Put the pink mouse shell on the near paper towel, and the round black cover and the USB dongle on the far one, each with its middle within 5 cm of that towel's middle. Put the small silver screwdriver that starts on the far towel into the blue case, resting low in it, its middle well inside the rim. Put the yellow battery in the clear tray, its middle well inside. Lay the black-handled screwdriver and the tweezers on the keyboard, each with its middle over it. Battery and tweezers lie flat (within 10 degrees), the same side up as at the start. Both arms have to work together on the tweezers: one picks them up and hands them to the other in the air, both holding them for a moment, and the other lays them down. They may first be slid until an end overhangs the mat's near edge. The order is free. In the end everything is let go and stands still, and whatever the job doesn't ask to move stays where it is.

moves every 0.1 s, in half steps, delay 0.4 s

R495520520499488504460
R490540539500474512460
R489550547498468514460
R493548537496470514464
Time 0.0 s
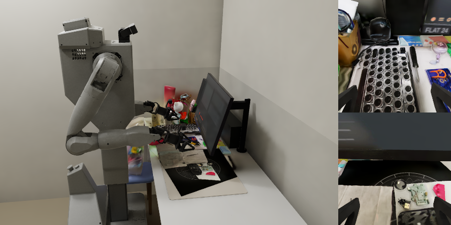C520 R535686634592538513513502401090e378673616 L517688751592538510512497401090e360672726

R492548539496470512480
R490548543496468512494
R491544537494472511500
R496536528495476509500
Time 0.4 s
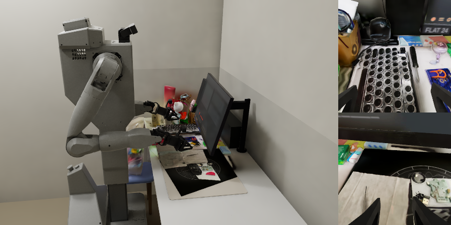C520 R533695644584545530532504405025e380673609 L517688751592538510512497401090e360672726

R497528522497482508500
R501516508497490506500
R499514506497492504500
R497516510497490504500
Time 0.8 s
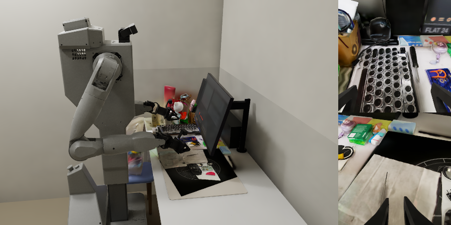C520 R531704653573551546550506414018e386674601 L517688751592538510512497401090e360672726

R497518510497490506500
R499512504497492504500
R500510502497494504500
R499510504497494504500
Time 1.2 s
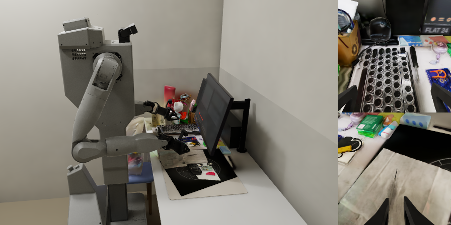C520 R530707657567554551556507418018e390674597 L517688751592538510512497401090e360672726

R497512506497494504500
R499510504498494502500
R500506498
R501502494
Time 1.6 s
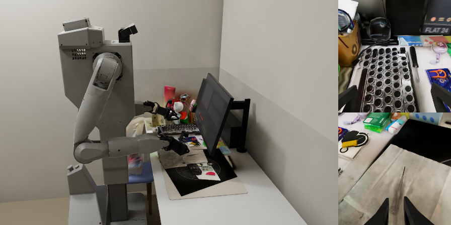C520 R530709659564556553560507421018e392674595 L517688751592538510512497401090e360672726

R499502492
R499500494
R499502494
R499502494
